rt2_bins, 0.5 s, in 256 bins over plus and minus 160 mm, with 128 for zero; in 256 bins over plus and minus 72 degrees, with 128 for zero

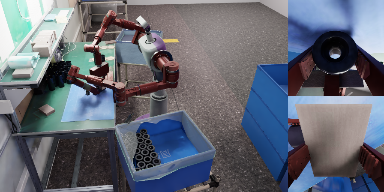R 511 43 72, 1 0 -100, -80 -60 -1, 61. L 561 74 30, -56 -42 -72, 60 -80 1, 50. Base. Camera 689 1765 1119, -24 -79 -56, -96 30 0

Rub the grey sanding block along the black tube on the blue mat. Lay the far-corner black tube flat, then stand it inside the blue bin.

0 110 115 128 128 128 128 129 128 128 128 128 128 128 161 128 128 128
